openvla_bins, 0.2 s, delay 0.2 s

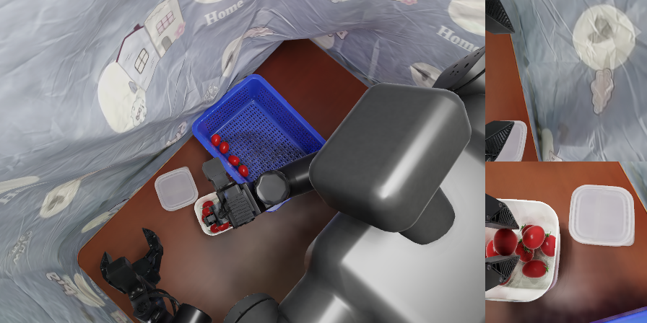R -73 159 1196, -26 27 93, 86 -38 35, 33. L -301 197 1081, -44 -54 72, 84 -53 11, 103. Camera 1273, 0 -22 -98

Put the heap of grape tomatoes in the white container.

128 128 128 129 129 128 120 128 128 128 128 128 128 255
